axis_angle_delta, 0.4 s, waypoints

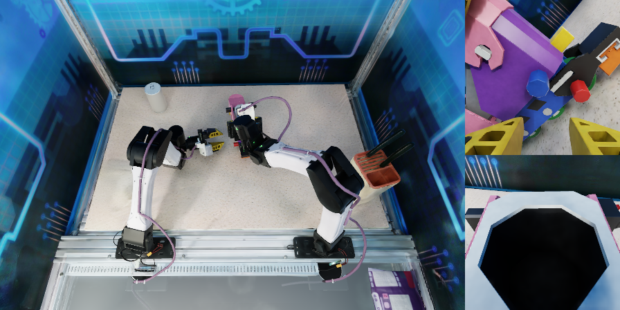R 431 -35 158, 89 14 -43, 16 -99 1, 73. L 421 53 56, 21 -98 -3, -61 -11 -78, 33. Camera -164 -8 951, 49 1 -87, 0 -100 -2

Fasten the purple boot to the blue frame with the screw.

right position: 0.0 0.0 0.0; rotation: 0.61 -0.01 -0.79 0.1; gripper: 6.0
left position: -2.2 8.7 4.1; rotation: -0.24 0.66 0.72 23.3; gripper: 3.4
